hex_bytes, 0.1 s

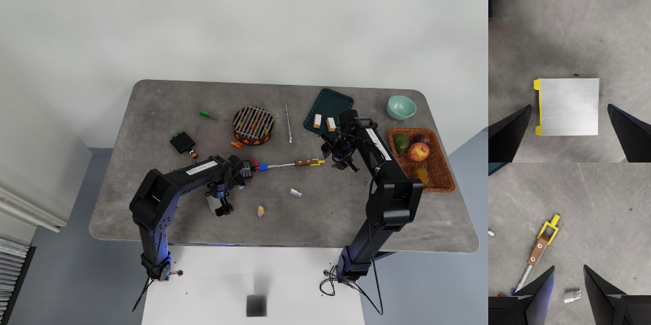R 327 858 491, -8 99 13, 61 15 -78, 33. L -82 953 369, -10 99 -5, 37 0 -93, 86. Camera 979, 2 87 49, 100 -2 0

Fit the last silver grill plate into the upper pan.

8008008008008008009DC8057FF817800800800000
